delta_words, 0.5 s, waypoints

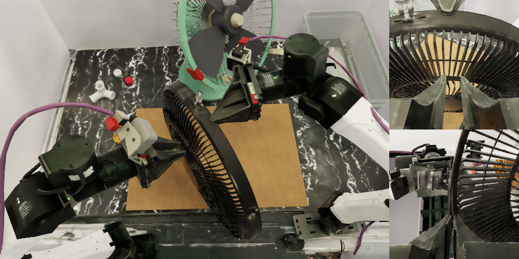R 15 501 321, -98 9 -17, 8 100 3, 3. L -63 527 262, 86 14 49, 49 5 -87, 15. Camera 942, -4 86 50, 100 5 0

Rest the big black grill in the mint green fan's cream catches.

R right 0 tipaway 0 close 3 L right 5 up 12 away 7 tipaway 3 ccw 1 tipright 1 open 1
